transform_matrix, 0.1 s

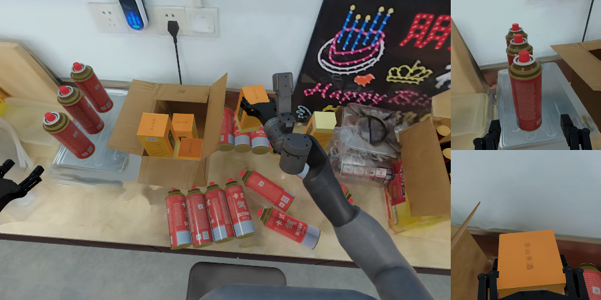R 620 4 244, 88 32 -35, 29 -95 -13, 64. L 339 555 290, 97 -14 -20, -14 -99 0, 71. Camera 129 60 837, 47 3 -88, 7 -100 0
right matrix: 0.374 0.291 0.881 0.620 -0.009 -0.949 0.317 0.004 0.927 -0.126 -0.352 0.244; gripper: 0.064
left matrix: 0.202 -0.143 0.969 0.339 -0.029 -0.990 -0.140 0.555 0.979 0.000 -0.204 0.290; gripper: 0.071

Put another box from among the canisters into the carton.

right matrix: 0.349 0.313 0.883 0.621 -0.005 -0.942 0.336 0.005 0.937 -0.122 -0.327 0.320; gripper: 0.024
left gripper: 0.072
